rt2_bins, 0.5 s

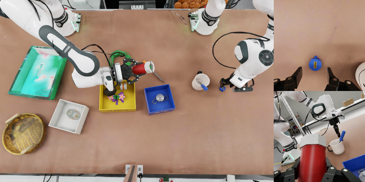R 462 50 244, -27 95 -17, 90 18 -39, 53. L 492 580 64, 0 0 -100, 1 -100 0, 55. Camera 860 33 1039, -32 -1 -95, 0 100 -1

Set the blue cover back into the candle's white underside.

0 128 128 128 128 128 128 218 128 129 118 128 128 126 95
